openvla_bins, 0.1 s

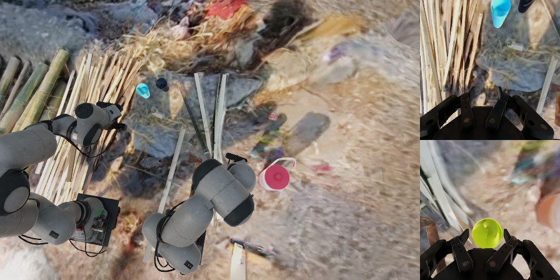R 123 196 1335, 4 15 99, 94 33 -9, 89. L -511 -68 1214, -3 13 99, 99 16 1, 64. Camera 1450, 0 -24 -97

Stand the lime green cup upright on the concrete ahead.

128 128 128 128 128 128 255 128 128 128 128 128 128 183
